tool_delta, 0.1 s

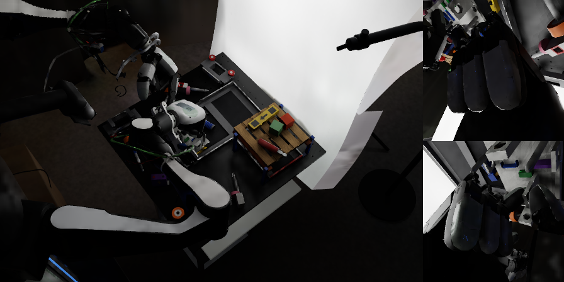R -89 1070 650, -30 90 31, -73 0 -68, 5, tips 37 86 66, 37 56 70, 23 74 6, 39 72 -7, 54 70 -20. L -156 999 722, 34 9 -94, 60 75 28, 86, tips 30 -129 76, 33 -18 81, 19 -74 13, 34 -73 -1, 48 -73 -14. Camera 1142, 0 86 51, 100 0 0

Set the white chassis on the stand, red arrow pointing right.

R494498511506505513495 L505513505501482493506t500500500i500500500
